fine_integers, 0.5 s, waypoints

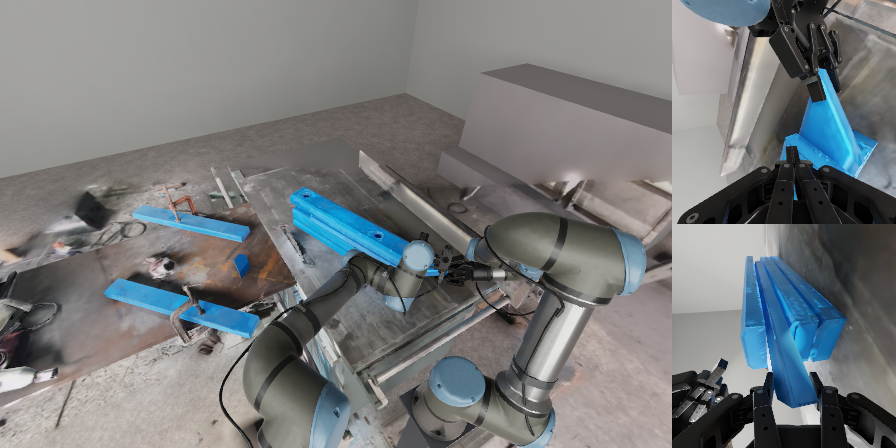R 341 -626 118, 57 79 -23, -19 -14 -97, 44. L 388 -567 212, 48 -57 -67, -44 51 -74, 0. Camera -154 29 993, 67 -33 -66, -44 -90 0
34139,-62649,11781,-17095,6199,-3975,4397,38794,-56720,21172,-9146,24827,-10996,43

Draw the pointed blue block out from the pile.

34217,-62667,13626,-16807,6233,-3922,361,38794,-56712,21216,-9161,24812,-11002,2
